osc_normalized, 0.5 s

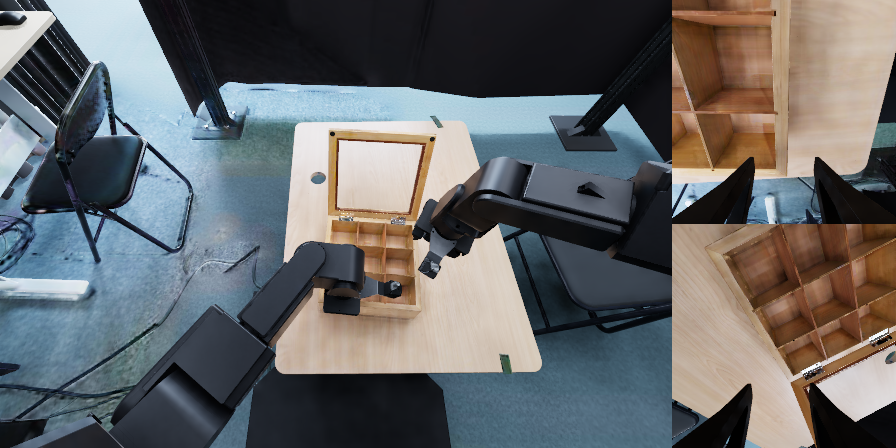R 495 -151 187, 14 15 -98, 46 86 20, 45. L 397 24 113, 1 4 -100, -100 7 -1, 45. Base. Camera 219 27 735, 50 1 -87, 1 -100 -1

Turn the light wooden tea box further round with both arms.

[-0.087, -0.044, -0.260, -0.136, 0.184, 0.350, 0.07, 0.009, 0.025, -0.003, 0.030, -0.006, -0.003, 0.08, 0.000, 0.000, 0.000]
